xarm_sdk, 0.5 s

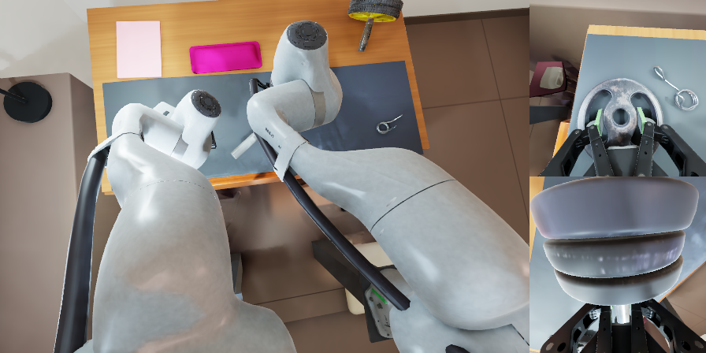R 631 16 72, -4 3 -100, -84 -55 2, 28. L 574 392 19, -7 57 -82, 99 13 0, 64. Camera 396 136 737, 7 -8 -99, -14 -99 7
right.set_servo_cartesian([631.3, 16.4, 72.0, 178.7, 2.7, -57.0])
right.set_gripper_position(272)
left.set_servo_cartesian([573.7, 392.3, 19.4, 179.9, -35.1, 97.5])
left.set_gripper_position(618)

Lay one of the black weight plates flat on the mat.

right.set_gripper_position(2)
left.set_servo_cartesian([573.5, 390.9, 18.6, 179.7, -34.8, 98.2])
left.set_gripper_position(222)
